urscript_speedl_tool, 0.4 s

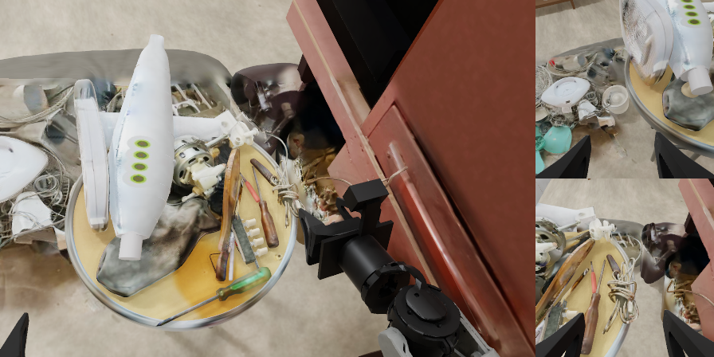R 173 478 241, -30 46 84, 94 -1 34, 60. L -204 467 68, -5 45 89, 100 8 2, 49. Camera 600, 16 85 51, 98 -19 0

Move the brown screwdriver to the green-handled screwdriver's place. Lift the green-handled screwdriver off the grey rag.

speedl(in_tool([-0.033, -0.037, 0.018, -0.10, -0.19, 0.07]), a=5) # right
rq_move(86) # right
speedl(in_tool([-0.019, 0.110, 0.023, -0.55, -0.17, 0.35]), a=5) # left
rq_move(113) # left
